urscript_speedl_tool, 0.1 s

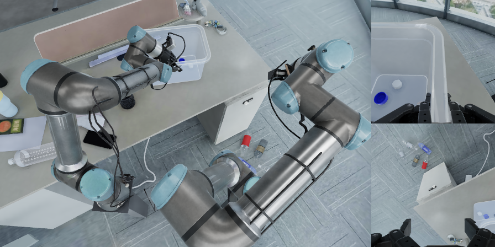R 360 660 520, 6 88 48, -100 3 6, 88. L -36 922 802, 58 81 11, 17 1 -99, 25. Camera 1093, 0 89 46, 100 0 0

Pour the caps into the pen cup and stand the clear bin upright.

speedl(in_tool([0.000, 0.000, 0.000, 0.00, 0.00, 0.00]), a=5) # right
rq_move(0) # right
speedl(in_tool([0.005, 0.027, -0.039, -0.18, -0.07, -0.04]), a=5) # left
rq_move(254) # left
